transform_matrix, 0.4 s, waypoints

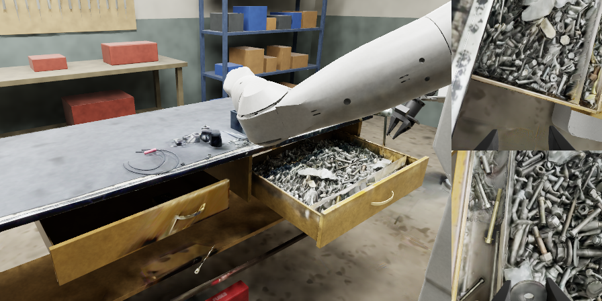R 457 -336 18, 20 49 -85, 96 9 27, 24. L 641 145 73, -13 -50 -86, -92 -27 30, 35. Camera -175 888 479, 75 -52 -40, -57 -82 0
right matrix: -0.212 0.957 0.196 0.457 0.867 0.092 0.490 -0.336 0.451 0.274 -0.850 0.018; gripper: 0.024
left matrix: 0.381 -0.916 -0.130 0.641 -0.824 -0.272 -0.497 0.145 0.420 0.297 -0.858 0.073; gripper: 0.035

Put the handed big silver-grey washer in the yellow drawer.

right matrix: -0.031 0.999 0.029 0.436 0.997 0.029 0.075 -0.443 0.074 0.032 -0.997 -0.052; gripper: 0.017
left matrix: 0.318 -0.948 -0.016 0.722 -0.946 -0.316 -0.070 0.196 0.061 0.038 -0.997 0.062
